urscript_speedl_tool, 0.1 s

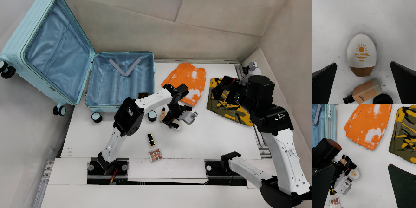R 288 602 419, -15 46 88, 95 31 0, 95. L 112 894 418, 37 87 -32, -63 -2 -77, 95. Camera 955, 0 86 51, 100 0 0

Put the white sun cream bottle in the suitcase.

speedl(in_tool([0.000, 0.000, 0.000, 0.00, 0.00, 0.00]), a=5) # right
rq_move(1) # right
speedl(in_tool([-0.047, 0.001, 0.062, 0.08, -0.03, -0.08]), a=5) # left
rq_move(0) # left
